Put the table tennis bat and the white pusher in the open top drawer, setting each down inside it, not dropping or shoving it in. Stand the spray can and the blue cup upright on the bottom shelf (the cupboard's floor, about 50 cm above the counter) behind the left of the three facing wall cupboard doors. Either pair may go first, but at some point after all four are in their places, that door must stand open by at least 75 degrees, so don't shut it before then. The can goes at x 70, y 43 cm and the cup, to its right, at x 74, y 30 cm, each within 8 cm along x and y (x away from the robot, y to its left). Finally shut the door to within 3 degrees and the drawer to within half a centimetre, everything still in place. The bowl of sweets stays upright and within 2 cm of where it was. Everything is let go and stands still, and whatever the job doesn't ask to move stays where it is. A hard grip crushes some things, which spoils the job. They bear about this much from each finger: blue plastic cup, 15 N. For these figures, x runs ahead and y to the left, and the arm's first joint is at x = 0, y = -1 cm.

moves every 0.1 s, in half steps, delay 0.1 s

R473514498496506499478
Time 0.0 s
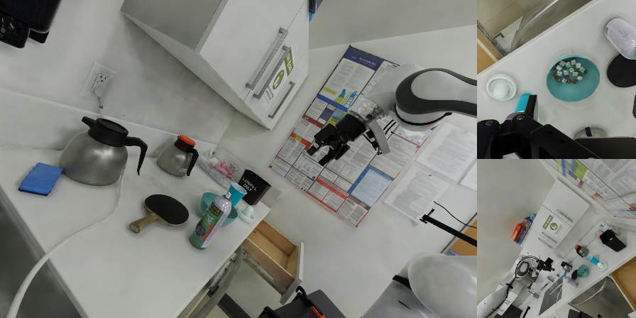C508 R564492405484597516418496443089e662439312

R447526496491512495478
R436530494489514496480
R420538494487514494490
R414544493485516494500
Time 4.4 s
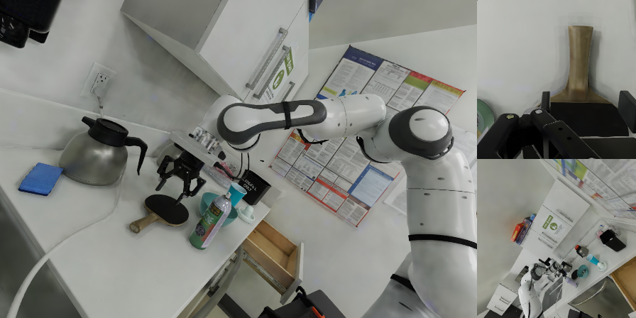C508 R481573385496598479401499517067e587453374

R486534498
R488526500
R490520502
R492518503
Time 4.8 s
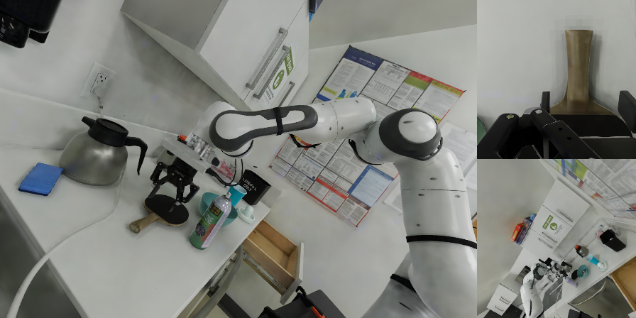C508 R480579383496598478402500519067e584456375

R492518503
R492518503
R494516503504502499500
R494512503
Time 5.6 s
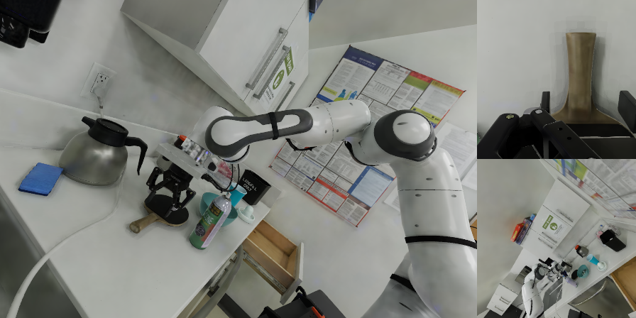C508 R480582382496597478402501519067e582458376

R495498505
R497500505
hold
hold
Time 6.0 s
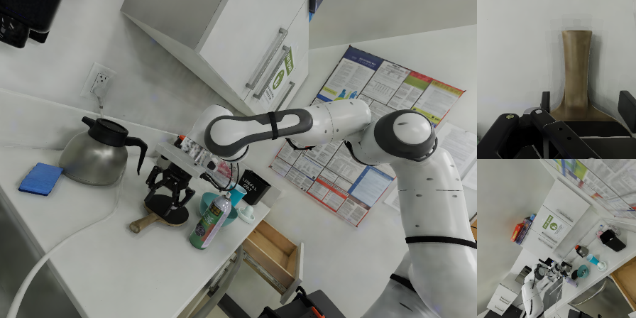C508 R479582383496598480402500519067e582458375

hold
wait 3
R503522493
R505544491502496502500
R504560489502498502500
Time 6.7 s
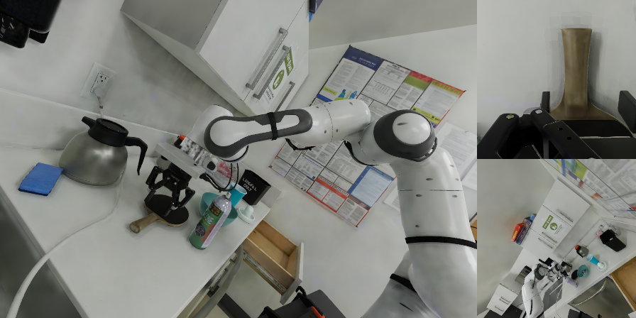C508 R479583383496598480402500519067e581459375

R506566487
R506554485500500498500
R508536487498500498500
R505516491
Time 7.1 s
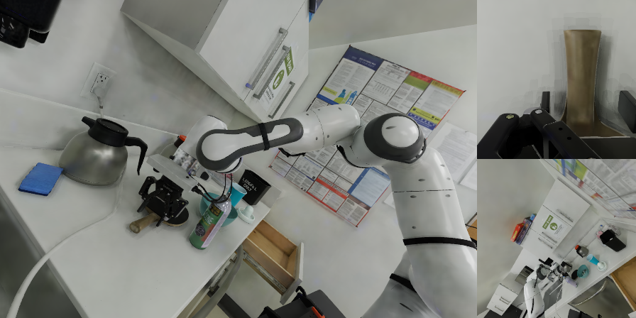C508 R479593381496598480402500519067e579462376

R502502498
R502496500
R502494500
R502496498498500500460
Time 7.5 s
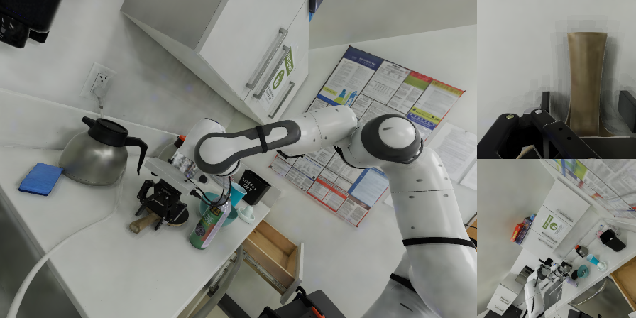C508 R479594381497598480402500519067e578463376

R502496498498500500460
R502496498498500500460
R504496497498500500460
R506500497498500500460
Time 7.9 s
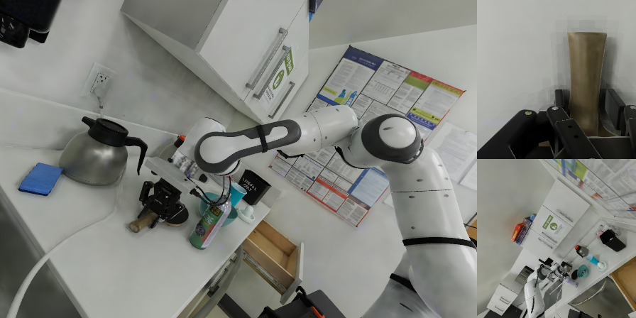C508 R479593381496598480402500519040e578463376

R506502497498500498465
R506502497498500498465
R506502497498500498466
R506502497
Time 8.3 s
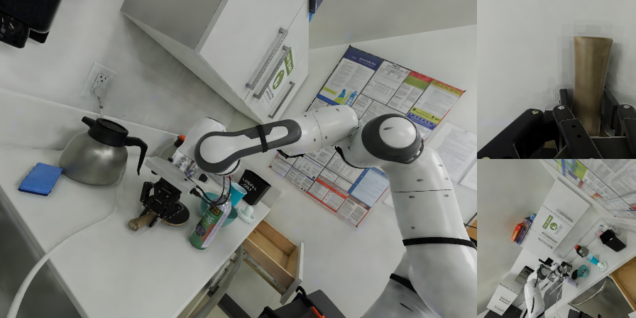C508 R479593381496598480402500519035e578463376

R506502497
R506502497
R506502497
R510472496
R512444498495502497490
R511420520498500498490
R505398544502498502490
R501410542503496504490
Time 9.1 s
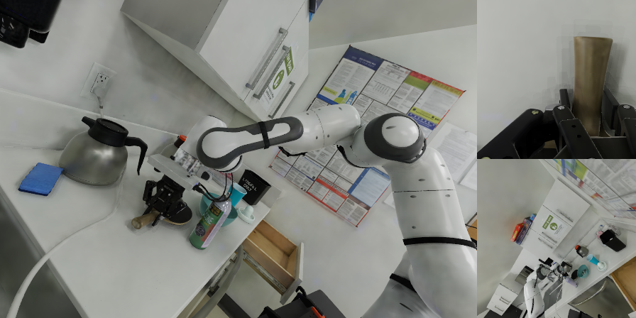C508 R480590381498598478402502520035e579461376

R498432529
R496458511
R494476499
R493482497
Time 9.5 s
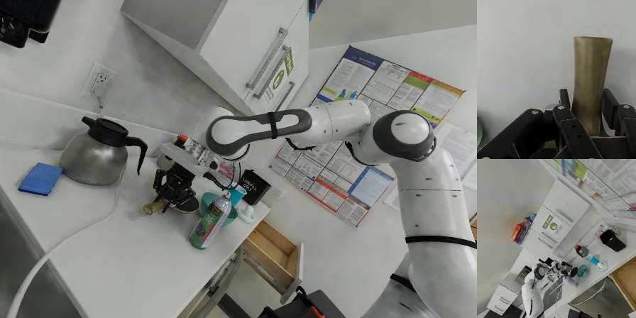C508 R481582386497598479402501519035e583458376

R494482499
R496484503
R497488505
R499492504
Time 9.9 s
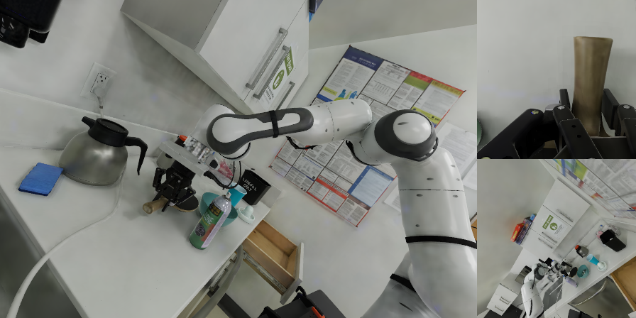C508 R480581385497598479402501518035e583457375

hold
hold
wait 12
R509468517515496494490
R519434533529492489490
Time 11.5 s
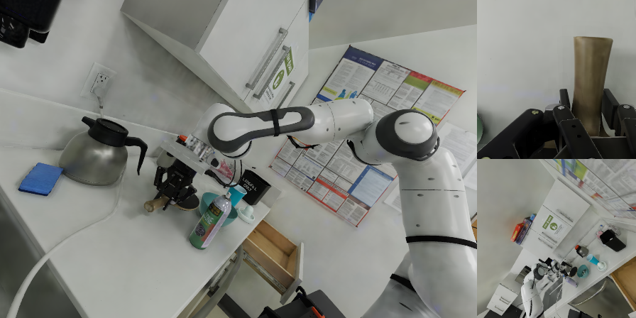C508 R481580386497598479402501518035e584456375

R537422553533490489490
R554420562531490491490
R567428568527492494490
R566450558521494495490
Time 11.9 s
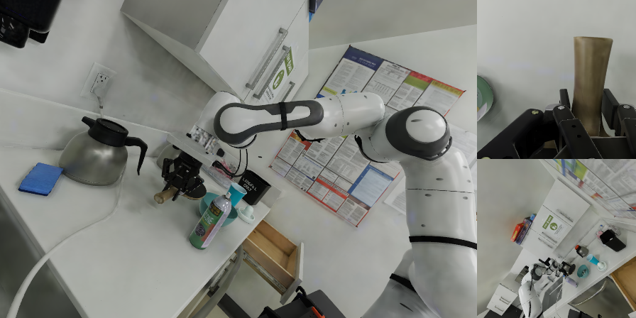C508 R483571392501599488401503513035e586453372

R574464561520496497490
R579470564518498499490
R585470574518498499490
R568476558516498501490
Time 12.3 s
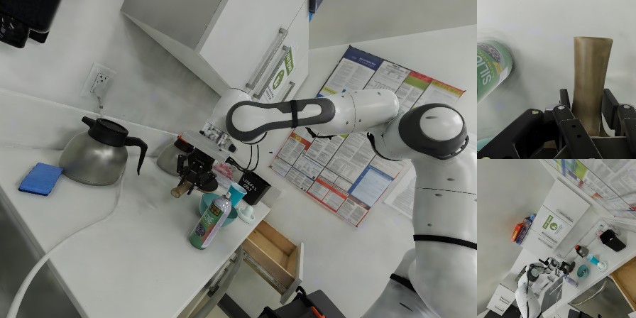C508 R490566400503600494401503513035e591448371

R568476556516500501490
R572478556516502501490
R581478562516502501490
R569482552514502502490
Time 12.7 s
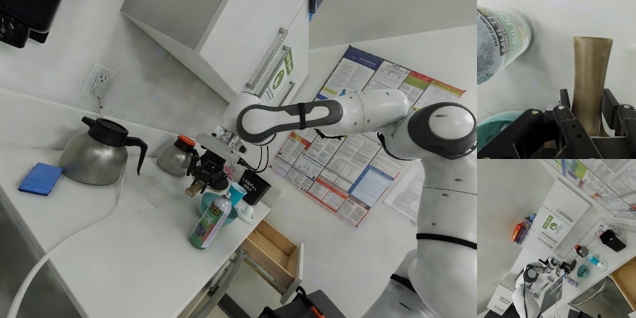C508 R499563408504600498401504515035e596444370

R575482551513504504490
R581482550511506504490
R589482553509508505490
R573484539509506503490
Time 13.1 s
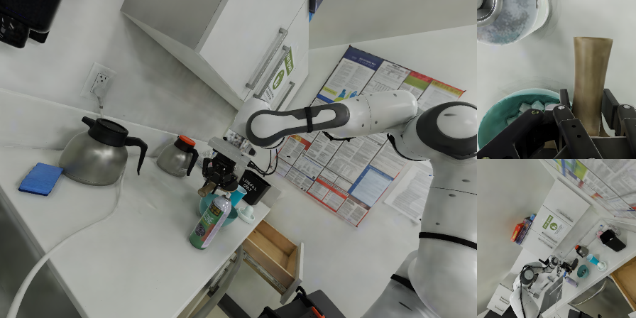C508 R508561416504600500402504518035e601441369

R575486539507508505490
R577488537507510505490
R585490541507512505490
R570490532507510505490
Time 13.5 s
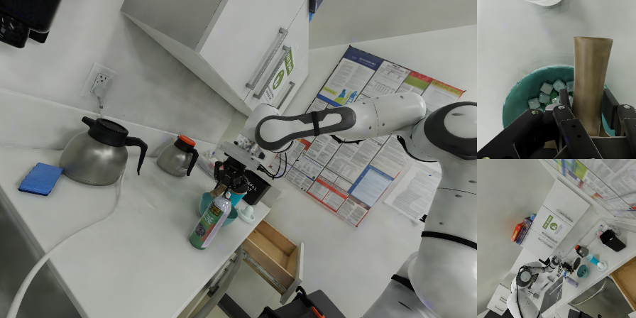C508 R518560423504600501403504523035e605439368

R574490533507510505490
R576492533505512505490
R585494537505514505490
R569494530505512505490
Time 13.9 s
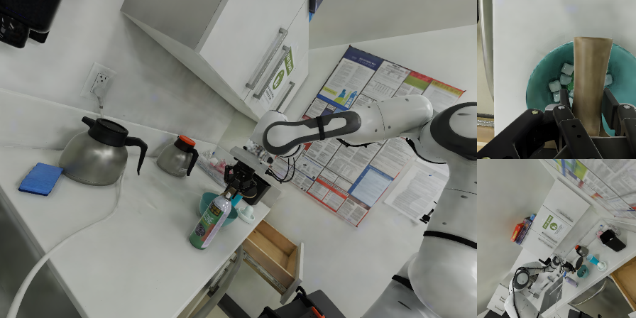C508 R529560430505600501405504531035e610437367

R574498531505512505490
R576500531505512505490
R585504535505514505490
R569502528505512505490
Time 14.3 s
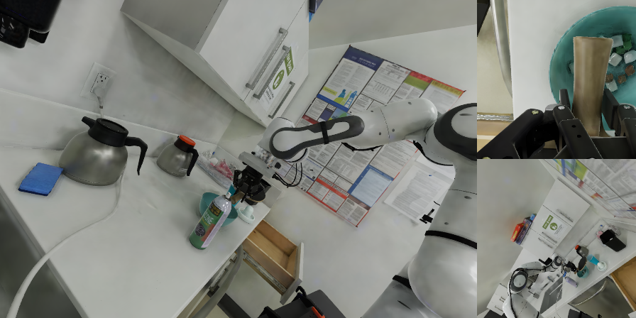C508 R540561436505600501407504537035e613435367

R569504530505512505490
R572506531503514506490
R581510536503514506490
R565506530505512505490
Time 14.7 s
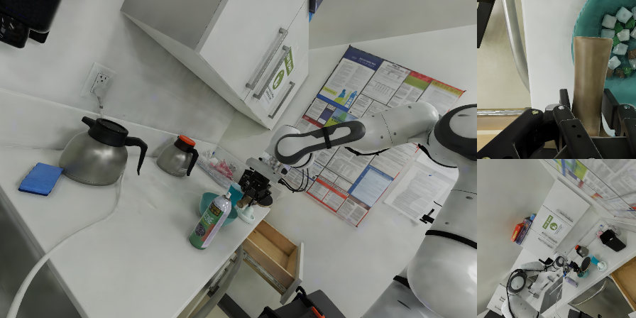C508 R550563441505600500410504544035e616435368

R564514532505512505490
R562522535503512504490
R567530540503512504490
R556528536503510504490
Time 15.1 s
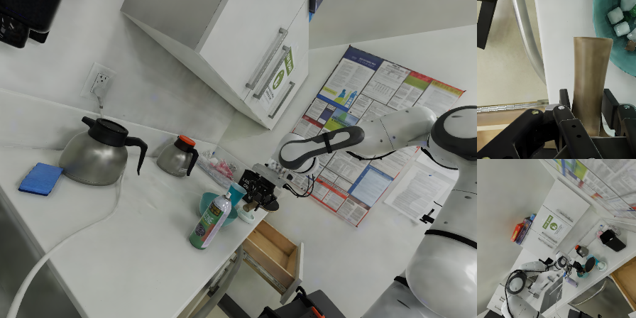C508 R560566447505600499414505550035e617435370

R557532542503510504490
R558534546501510506490
R565536553501510506490
R551528543503508504490
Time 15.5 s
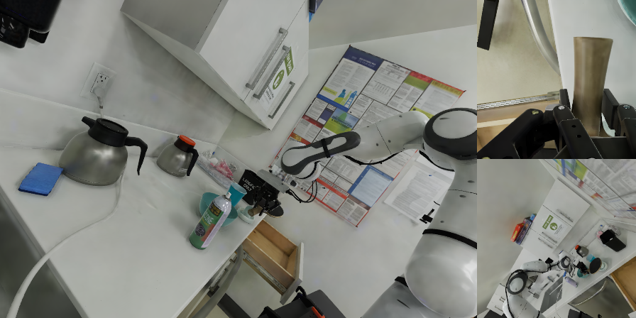C508 R569570453504600497417505555035e618436373

R552530546503508504490
R551532551503508504490
R556536560501508506490
R545530554501506504490
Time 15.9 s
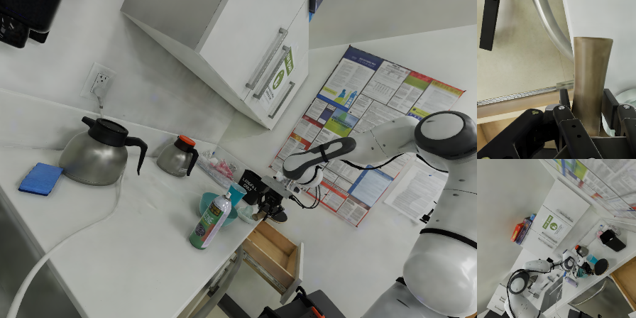C508 R578575458503600495419505559035e619438377

R549536555501504506490
R551540555503502506490
R559546555501502506490
R548538547
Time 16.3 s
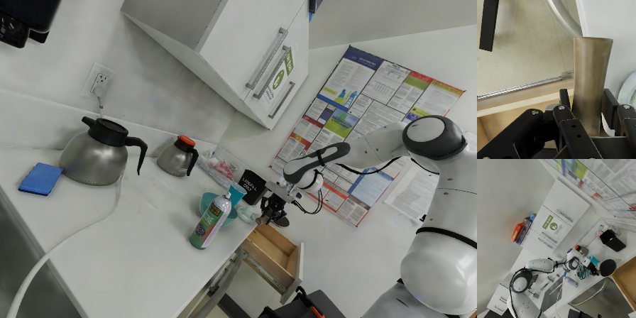C508 R585579463500600493421504561035e619440382

R551542551503502504490
R549546553503500506490
R556552558501500506490
R546542549
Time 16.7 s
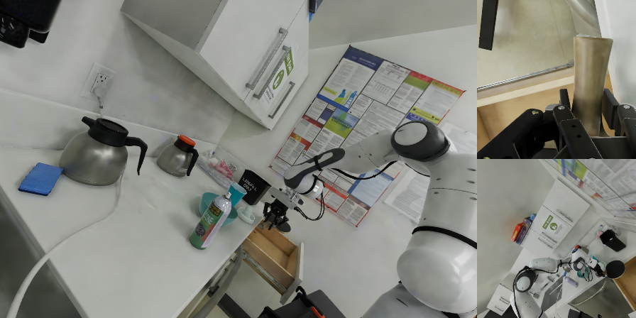C508 R593585468498600491421504562035e620444388

R547548551499496506490
R547552553497494509490
R549560555495492509490
R550568559495490509490
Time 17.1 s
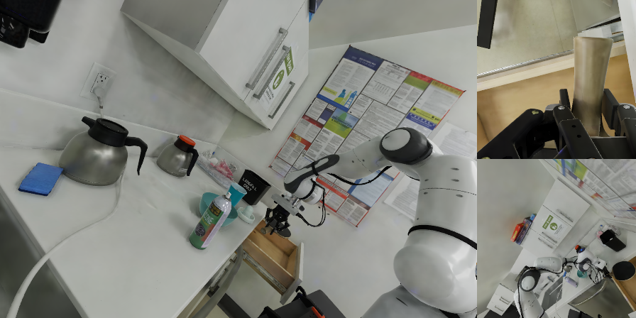C508 R601592474495599489420503561035e622449395

R548572561493488509490
R544574562493486509490
R528554550495490507490
R526558549497488507490
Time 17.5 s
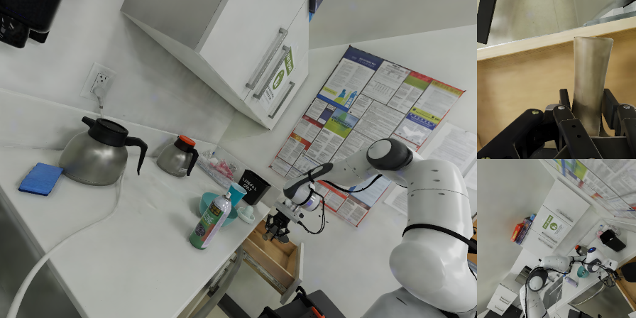C508 R610603482491599485417501556035e625458405

R522562549497486507490
R526570553497482507490
R521558545497486505490
R521568541497488505490
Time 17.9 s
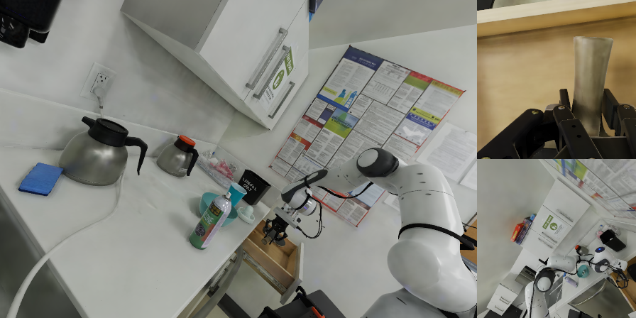C508 R613610487490598483414500550035e627465412

R518576538496490503490
R516582536498488502490
R513568530498490500490
R510564527502494500490
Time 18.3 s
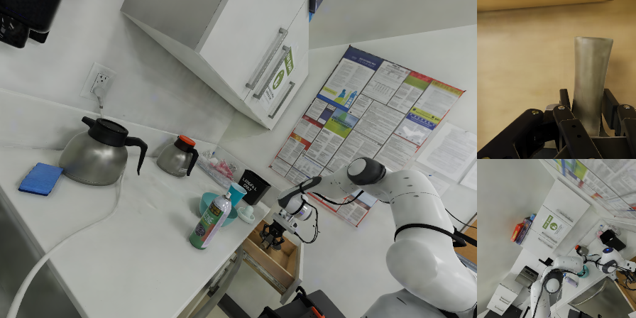C508 R616620491489597481411499546035e629475417

R506556523
R505548521
R505540521506498499490
R505536519506498499490
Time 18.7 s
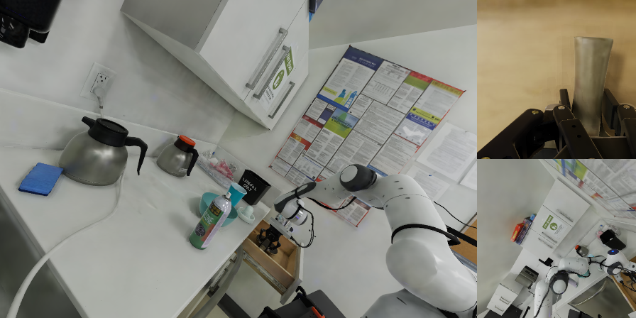C508 R617629493489597480410499545035e629483420

R505532517506498499490
R504528515506498499490
R504526514506498499490
R507520507506500497490
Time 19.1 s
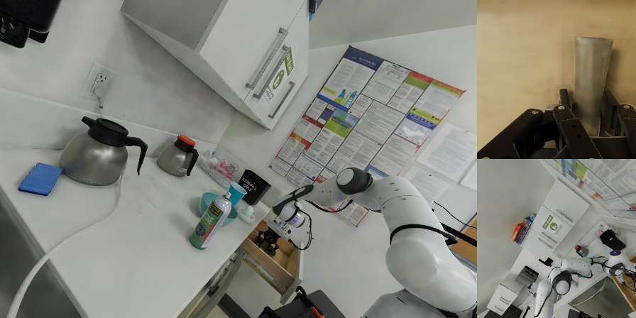C508 R617633493489597480410499544035e629486422

R508516501503502495490
R510514496
R510514496
R510512496
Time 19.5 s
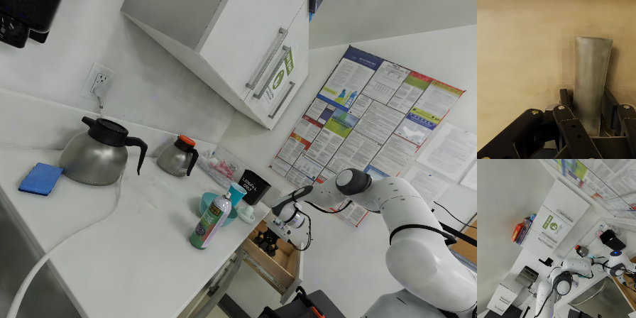C508 R617634493489597480410499544035e629487422

R510512496
R508510497
R508510499
R508510499
R508508497
R508506497
R508506497
R508506497501500496520
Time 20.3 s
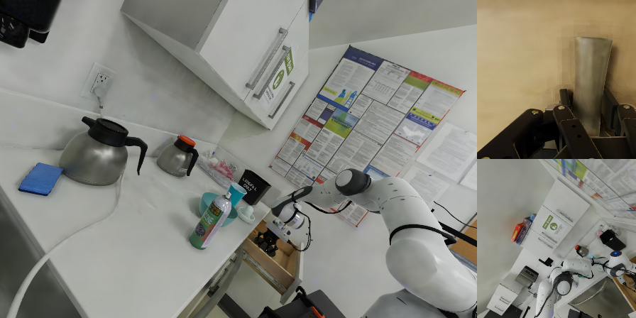C508 R617634494489597480411499545035e629487422

R508506497501500496520
R507506495501500496520
R507506495501500496513
R505502495
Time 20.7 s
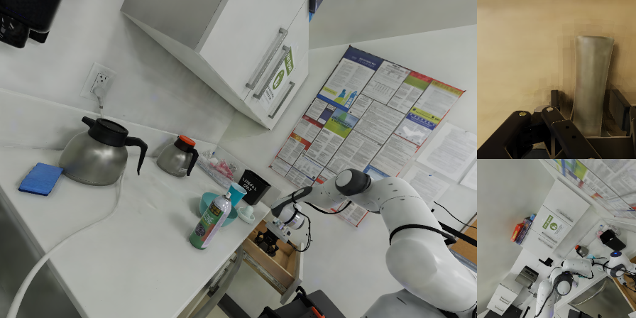C508 R617635494489598481411499546053e629488422

R505500495
R505500495
R503500495
R505500495
